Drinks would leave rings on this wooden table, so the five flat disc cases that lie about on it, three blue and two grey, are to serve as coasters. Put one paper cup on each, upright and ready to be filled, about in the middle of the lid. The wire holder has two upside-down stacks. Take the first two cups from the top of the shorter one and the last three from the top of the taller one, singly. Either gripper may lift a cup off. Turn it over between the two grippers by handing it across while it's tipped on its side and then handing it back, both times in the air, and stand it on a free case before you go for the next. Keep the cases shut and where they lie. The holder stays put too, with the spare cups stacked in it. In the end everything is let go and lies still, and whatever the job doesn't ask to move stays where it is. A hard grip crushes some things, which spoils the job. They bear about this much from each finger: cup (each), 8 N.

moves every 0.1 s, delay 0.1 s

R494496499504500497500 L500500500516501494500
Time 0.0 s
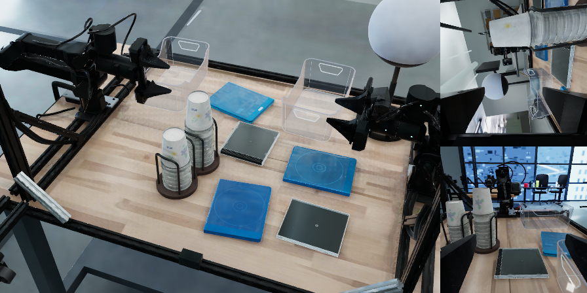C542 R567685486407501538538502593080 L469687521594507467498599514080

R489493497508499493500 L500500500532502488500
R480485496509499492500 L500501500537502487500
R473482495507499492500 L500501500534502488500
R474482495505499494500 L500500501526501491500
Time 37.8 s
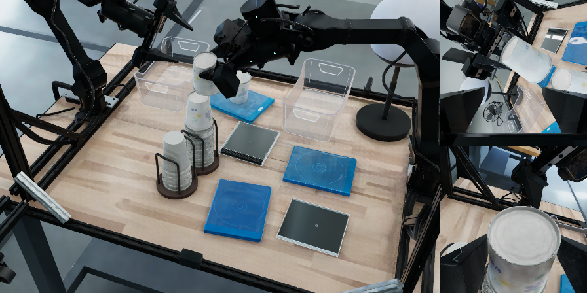C542 R492654487418548530521476595056 L481650500588534467458588479079

R502499500517490494500
R501499500532483488500
R500501500540479485500
R500499501539479486500
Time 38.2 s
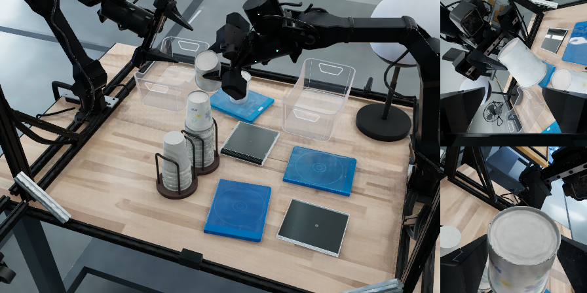C542 R493653487417548529500448586056 L481650500588534467458588479079

R500500500539480486500
R500500500539480486500
R500500500539479486500
R500500499539479486500
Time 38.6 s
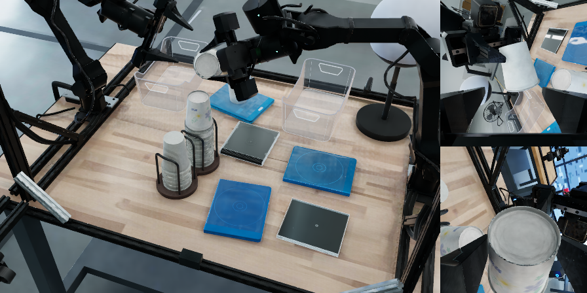C542 R493653487418549530466416543056 L481650500588534467458588479079

R500499500524488491500
R500500500508496497500
hold
hold
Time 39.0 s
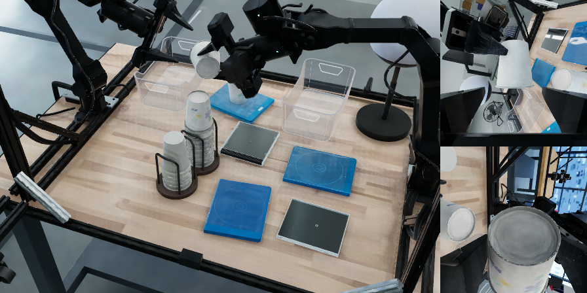C542 R493653487418549531453413513056 L481650500588534467458588479079

hold
hold
L506503498
L511505495
L521510490500499500495
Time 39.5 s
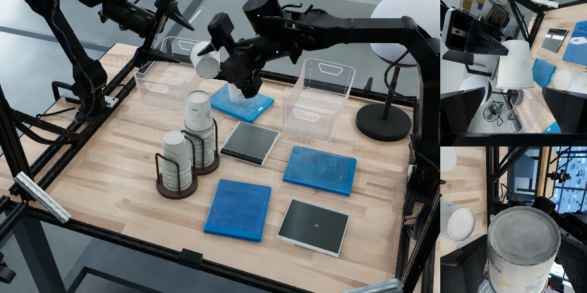C542 R493653487418549531453413513056 L483650499588534467458588478079

L529512487500499500495
L523509491501499500495
L516506493500500500495
L513504494500500500495
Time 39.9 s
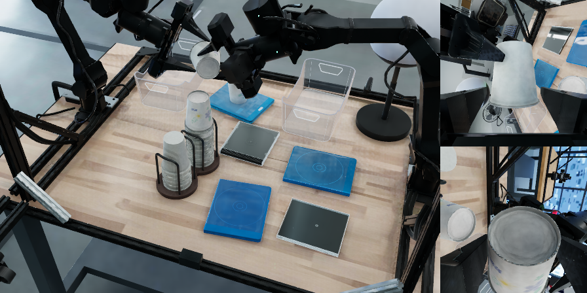C542 R493653487418549531453413513056 L492654496588534468458588478074

L510503496500500500495
L505501498500500500495
L502500500500500500495
L500500499500500500495
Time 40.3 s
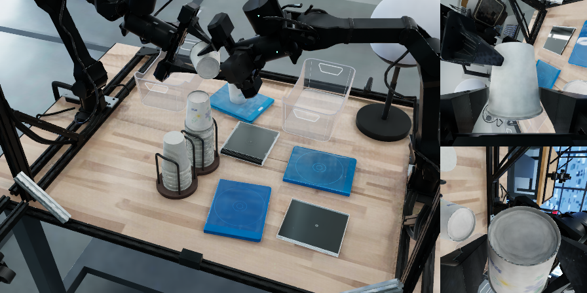C542 R493653487418549531453413513056 L495655494588534468458588478067

L500500500500500500495
L500500500500500500495
L500499500500500500495
L500500500500500500495
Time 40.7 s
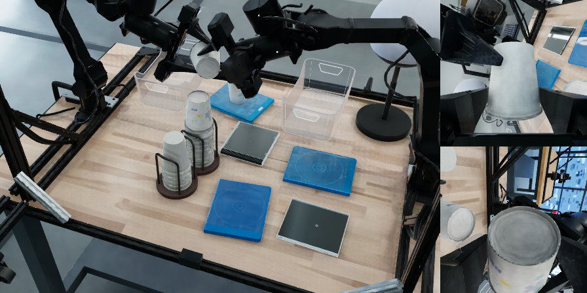C542 R493653487418548531453413513056 L495656494588534468458588478064

R501500500500500500518 L500500500500500500508
R503499499500500500518
R512494496500500500512
R521489492
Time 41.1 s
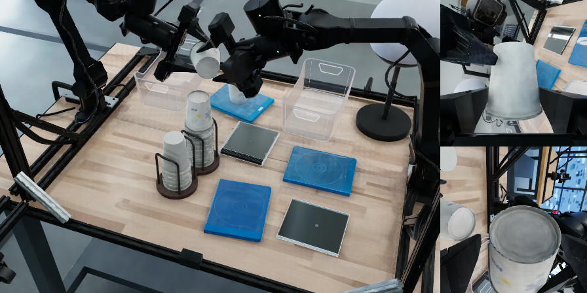C542 R494652487418548531453413513072 L495655494588534468458588478064

R530492493493504502500
R535497496486507505500
R523501499489506504500
R513514506489506504500 L500500500518507493500
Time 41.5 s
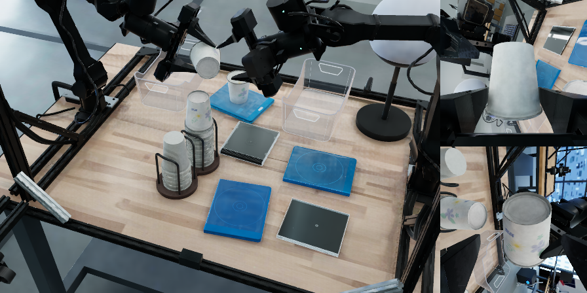C542 R505650485418549531458413525073 L495656494588534468458588478064

R510525513487507505500 L500500500536513486500
R508521511489505504500 L500500500530511489500
R504513507488506504500 L500500500532511488500
R503508504485507506500 L500499500540514485500
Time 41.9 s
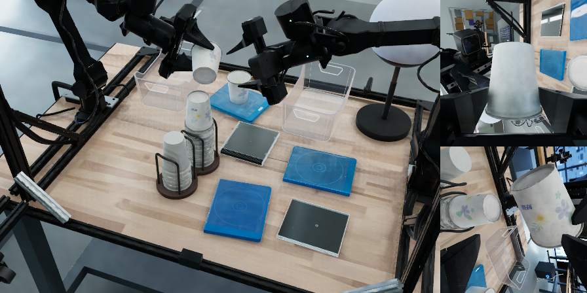C542 R509657489418549531465416541073 L495656494588534467470594518064

R502507503470515511500 L500499500550517481500
R501502501459522515500 L501500500549517481500
R500499499453525518500 L500500500548517482500
R500499500453525518500 L500501501549518482500
